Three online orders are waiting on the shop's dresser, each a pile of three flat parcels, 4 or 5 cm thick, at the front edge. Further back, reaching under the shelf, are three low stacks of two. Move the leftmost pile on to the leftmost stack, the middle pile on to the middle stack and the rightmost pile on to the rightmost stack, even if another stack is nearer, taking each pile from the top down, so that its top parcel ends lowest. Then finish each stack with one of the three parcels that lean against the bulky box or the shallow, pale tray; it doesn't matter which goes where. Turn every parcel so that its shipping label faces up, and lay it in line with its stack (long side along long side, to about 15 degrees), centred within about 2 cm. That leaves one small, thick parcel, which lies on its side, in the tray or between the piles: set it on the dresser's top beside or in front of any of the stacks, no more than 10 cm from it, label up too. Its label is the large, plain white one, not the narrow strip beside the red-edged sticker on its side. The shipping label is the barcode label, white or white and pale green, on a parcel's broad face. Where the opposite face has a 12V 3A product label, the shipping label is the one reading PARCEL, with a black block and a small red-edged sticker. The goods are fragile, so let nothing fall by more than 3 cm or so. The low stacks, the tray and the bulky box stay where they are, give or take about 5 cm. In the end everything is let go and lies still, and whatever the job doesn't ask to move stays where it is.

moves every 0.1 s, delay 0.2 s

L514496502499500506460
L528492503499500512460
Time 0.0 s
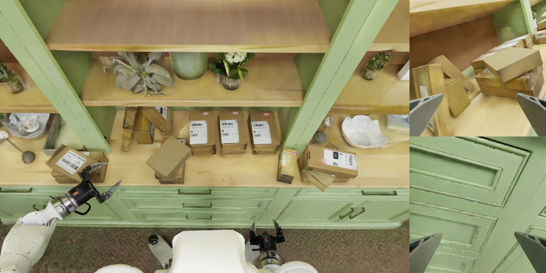C557 R570810331507542590597475504087e583718214 L410735362571510570562538432086e383675254

L528496498498503510460
L528501496496503510460
L530496500497502513460
L526492500498503510474e505472500
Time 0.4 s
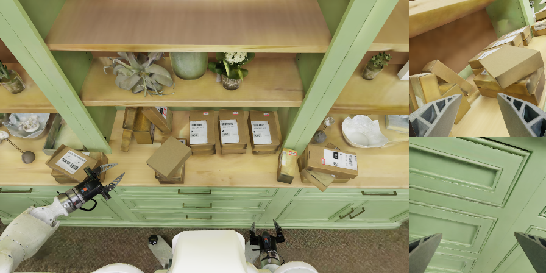C557 R570810331507542590597475504087e583718214 L419733363568520571557546432026e383659259

L511496499514507518493e498500484
L502498500530511529500
L501498501537514536500
L502496500541517539500e497510487
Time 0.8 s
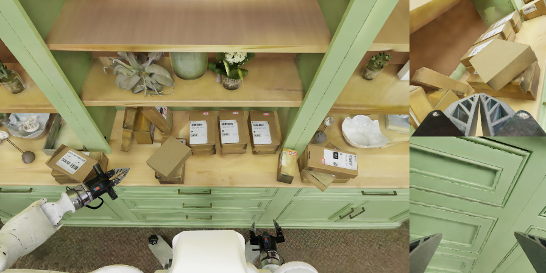C557 R570810331507542590597475504087e583718214 L425732363567528569538567436000e384652259

L504495499544519542500e498509490
L504494499546520544500
L506494498546520544500
L506495497543519542500
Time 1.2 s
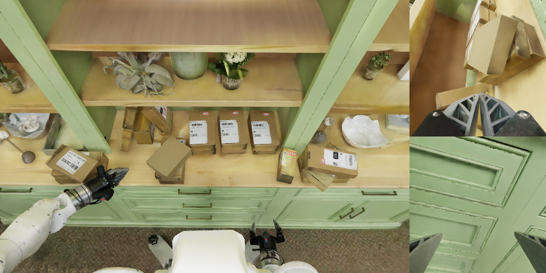C557 R570810331507542590597475504087e583718214 L424732364566529570486596474000e383654256

L505497496537517537500
L503499498533515534500
L511500510518509524500
L520499522503503514500
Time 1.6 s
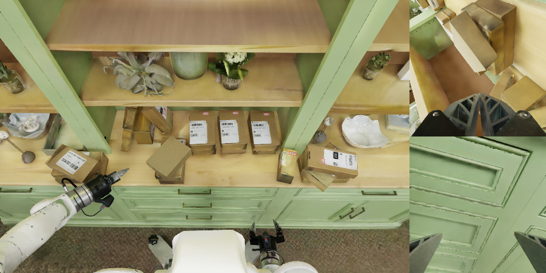C557 R570810331507542590597475504087e583718214 L426731363567527569436568536000e383656255

L528492528500502510500
L519492518500502506500
L518493518500502506500
L520498524499502510500
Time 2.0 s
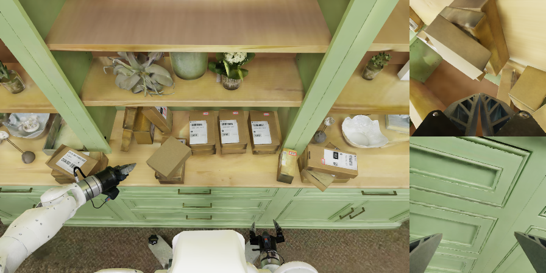C557 R570810331507542590597475504087e583718214 L433732372564539566426556538000e382662256

L528491529500503511500
L518489520501502505500
L519488521502502504500
L520497524499503509500
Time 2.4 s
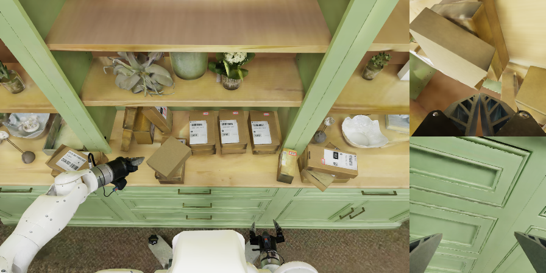C557 R570810331507542590597475504087e583718214 L441731380561547564421548540000e383673258

L528489530501503509500
L528489532500503510500
L530493529499504510500
L529491529499504509500
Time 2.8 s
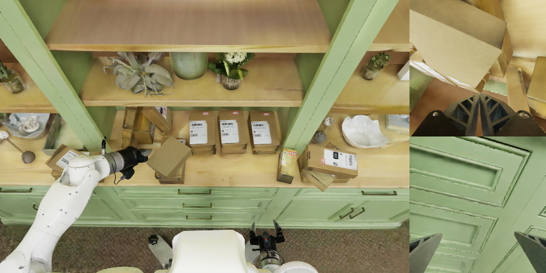C557 R570810331507542590597475504087e583718214 L448732389554560559416536541000e388688267

L528494527498505510500e519500546
L529495529498505510500e520491548
L525498525497505510500
L526500524496506511500
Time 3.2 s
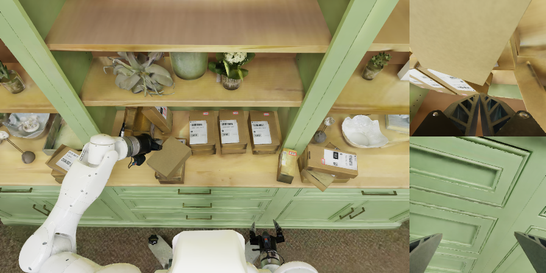C557 R570810331507542590597475504087e583718214 L459731399548569554414525545000e396691285

L526503524496506513500
L520502519497505511500
L520509513495505512500e524461533
L520516511493506515500
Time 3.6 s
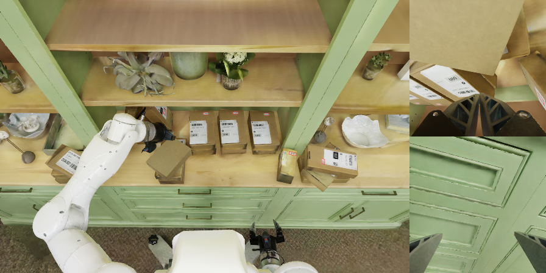C557 R570810331507542590597475504087e583718214 L469732408541579546415514551000e405680302

L519522504492508517500
L515527496491507516500
L507526491492505513500
L503520489494504510500
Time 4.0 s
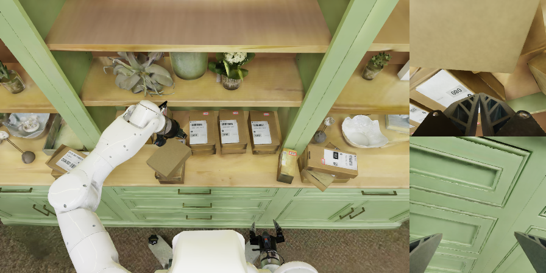C557 R570810331507542590597475504087e583718214 L476741409527590533418504557000e416668313

L492511486497500505500
L486503483499498502500
L480500484500495500500
L481500485500493500500
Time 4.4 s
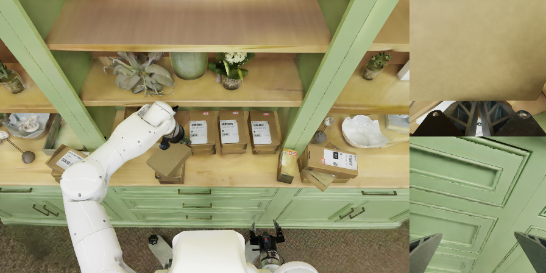C557 R570810331507542590597475504087e583718214 L475746404520594528419500558000e420662315

L479501492500495500500e488486491
L478502500499498500500e496482495
L479501500499498502500
L488501497500497501500
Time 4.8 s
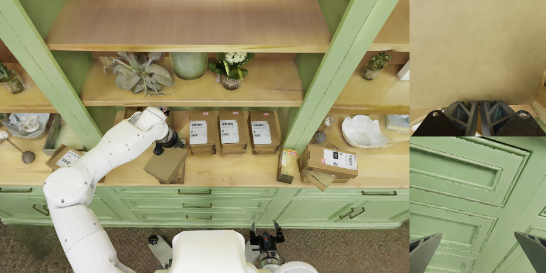C557 R570810331507542590597475504087e583718214 L467746401519594529415501553000e414659311

L503500488500497500500
L511501483500497500500e498485496
L510498488500498499500e503480498
L498495497500498501500
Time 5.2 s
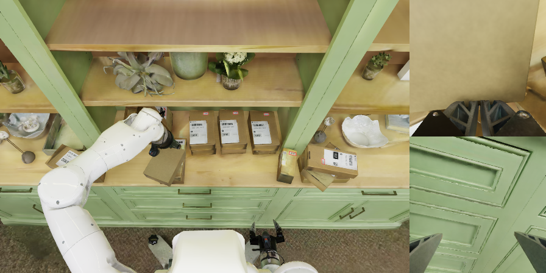C557 R570810331507542590597475504087e583718214 L467746398518594530413501549000e412656310

L493486502
L494479501500498499500
L499475495500499499500e499478493
L505475488500501501500e502473492
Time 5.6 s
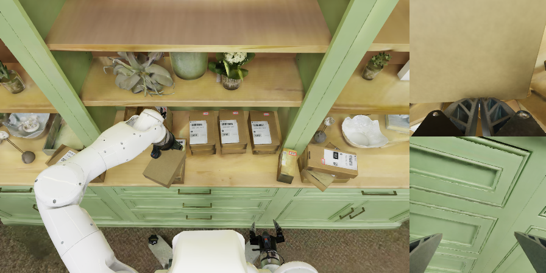C557 R570810331507542590597475504087e583718214 L466741397516594530411500546000e413650309

L504485491
L501495498
hold
hold
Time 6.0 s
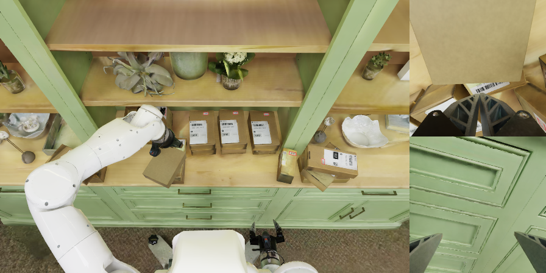C557 R570810331507542590597475504087e583718214 L467735394516594530412500547000e412644306

hold
L492494494504495496540
L485489488508489492540
L480487484509487489540
L482487483509488489540
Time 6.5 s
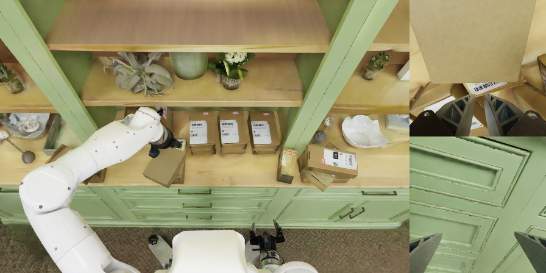C557 R570810331507542590597475504087e583718214 L464732392518591537409502540030e407645301

L481488484510487489529
L482488484510488488514
L482489483509488488500
L482489484509488488500
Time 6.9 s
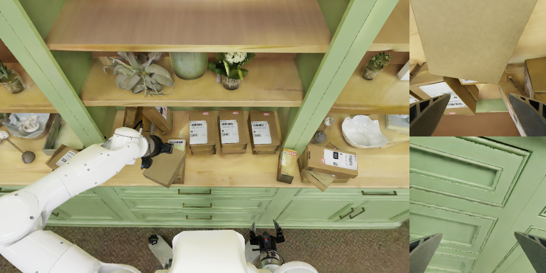C557 R570810331507542590597475504087e583718214 L457727387524581554404512525071e393650285

L490494490500477480500
L496499496490466471500
L500500498487464468500
L500501499487464469500
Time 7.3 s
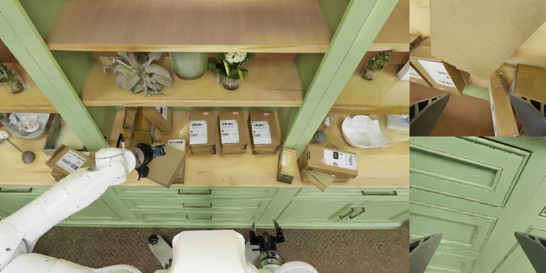C557 R570810331507542590597475504087e583718214 L452724383526573563409540491071e386656274

L500501499486464469500
L501500499486464468500
L501500500487463469500
L501500499487463469500
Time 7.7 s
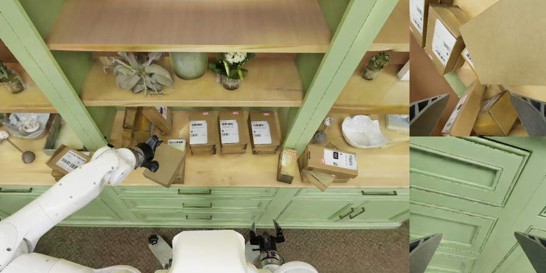C557 R570810331507542590597475504087e583718214 L452724383526573563454567441071e386658274

L502500499487464468500e499512500
L501500500487464468500e498514499
L500501500487463468500
L500500500487463469500
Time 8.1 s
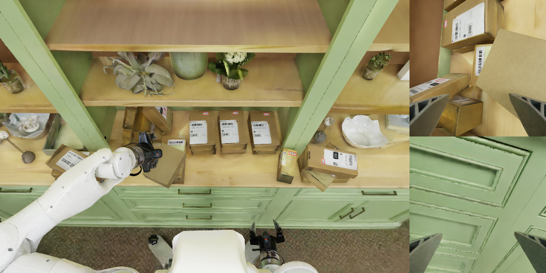C557 R570810331507542590597475504087e583718214 L453724383526573563525558422071e386660274

L499500499487464469500
L499500500486463468500
L498502499485461467500
L498501499485458465500
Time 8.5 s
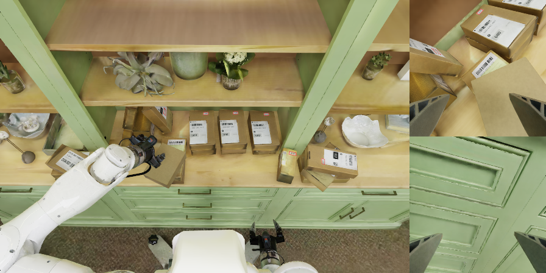C557 R570810331507542590597475504087e583718214 L453724383526573563579521442071e386664274

L497502498484456464500
L497503497483456463500
L498504496483458464500
L498503497485462468500
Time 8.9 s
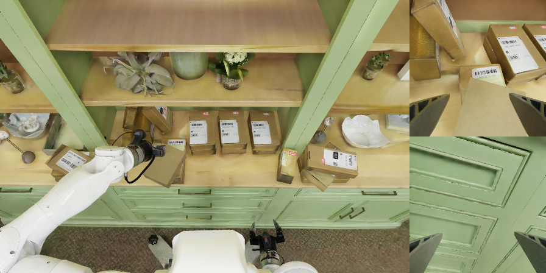C557 R570810331507542590597475504087e583718214 L453724383526573563593463505071e385665272

L493500485496477477500
L489499471505490486500
L487502473505495492500
L488503473506495491500
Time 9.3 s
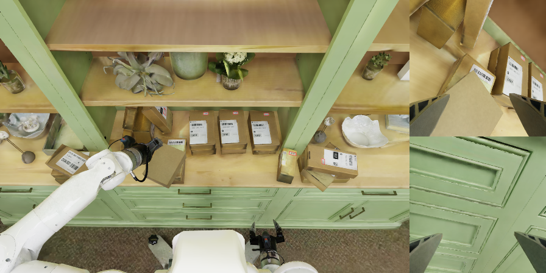C557 R570810331507542590597475504087e583718214 L451723379529567568573438530071e384666264

L488502469509493488500
L489506474504495492500
L492509475504495492500
L493506473508493488500
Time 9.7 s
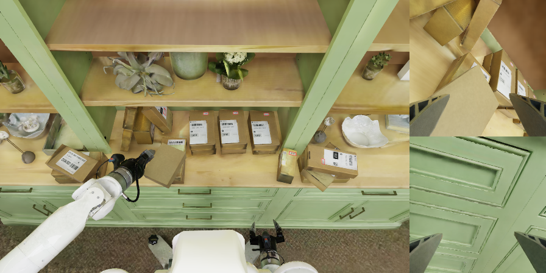C557 R570810331507542590597475504087e583718214 L446723368532555577560425528071e383665243

L494516466507493486500e508482465
L496518470508493485500e506482481
L501523472507493486500
L505526474507493485500
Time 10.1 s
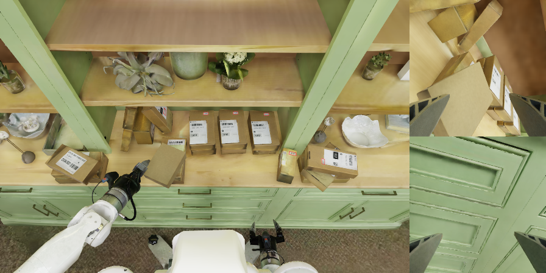C557 R570810331507542590597475504087e583718214 L445725359533538586544413522071e384663234

L512528478507494485500
L515531481506494485500
L519529485506495487500
L518526488505497489500
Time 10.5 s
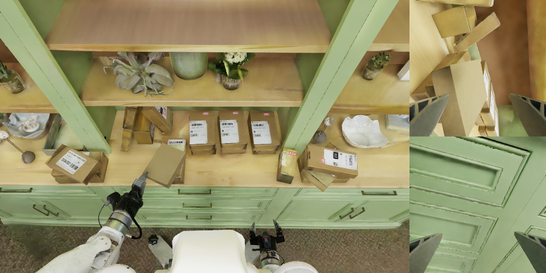C557 R570810331507542590597475504087e583718214 L447733352529519594522403513071e384665242

L517522490504498491500
L511515494502499495500
L511512495501500496500
L507509497502499496500
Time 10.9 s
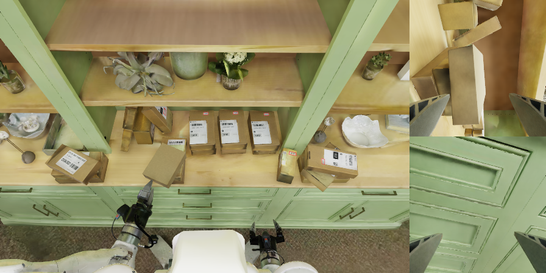C557 R570810331507542590597475504087e583718214 L452741348526508596508401506071e383675262

L509510498502499496500
L507508499502499497500
L507507498502499497500e504518500
L505506498502499497500e503518496
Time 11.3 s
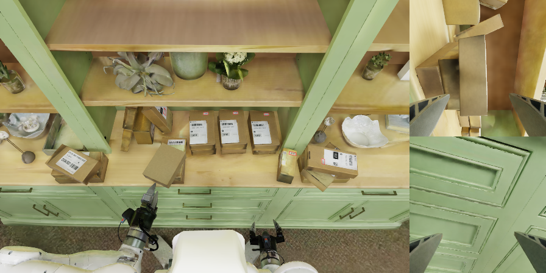C557 R570810331507542590597475504087e583718214 L455744347525504597504400503071e385681267

L503507498502498497500
L503505499
L503503500
Le500503495
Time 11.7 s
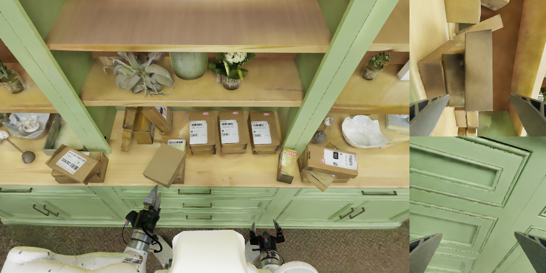C557 R570810331507542590597475504087e583718214 L456746347523501597500400501071e387686268

Le499502495
hold
hold
hold
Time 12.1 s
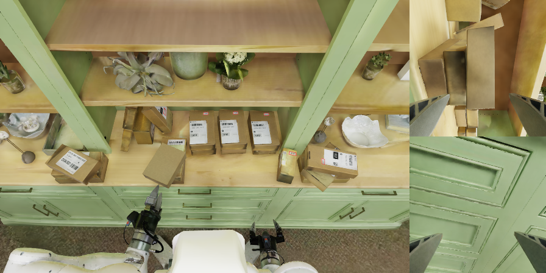C557 R570810331507542590597475504087e583718214 L457746347523501597500400501071e387687268

hold
L503500510501499500500
L505500518
L506499517
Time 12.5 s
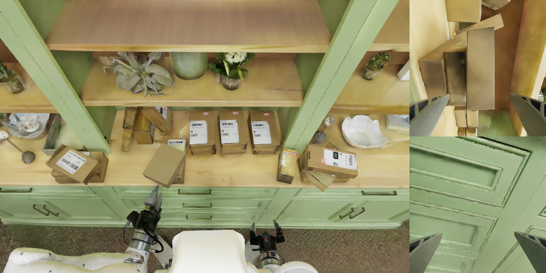C557 R570810331507542590597475504087e583718214 L457746348522500597500400500071e387688268

L504498515e501507496
L503499514e501508493
L501499512
L500500506
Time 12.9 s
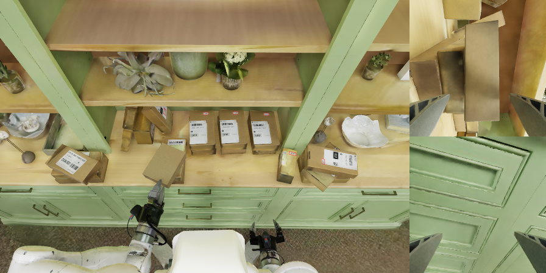C557 R570810331507542590597475504087e583718214 L459746355522500597500400500071e388690269

L502499505
L502499507e501506494
L502498509e501507493
L500500507
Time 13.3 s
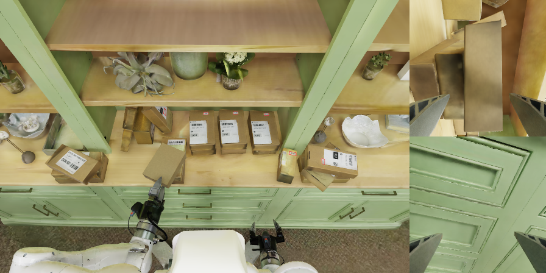C557 R570810331507542590597475504087e583718214 L459746357522500597500400500071e388691268

L501500507
L502500505
L501499503
Le501504495
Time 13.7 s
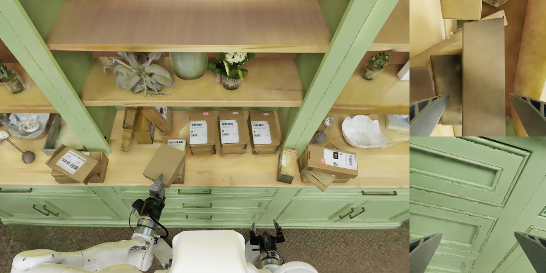C557 R570810331507542590597475504087e583718214 L459746360522500598500400500071e389692267

Le501504495
hold
hold
L500499500500499500460
